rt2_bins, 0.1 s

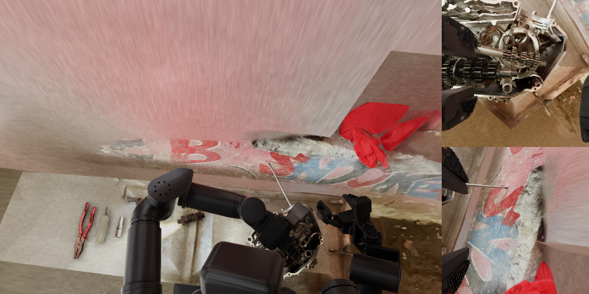R 373 -349 229, 79 18 -59, 23 -97 2, 82. L 200 -186 174, -10 -35 -93, -72 -62 31, 46. Camera 64 44 1300, 43 0 -90, -1 -100 -1

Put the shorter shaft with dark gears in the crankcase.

0 128 128 128 128 128 128 0 127 125 118 128 129 130 254
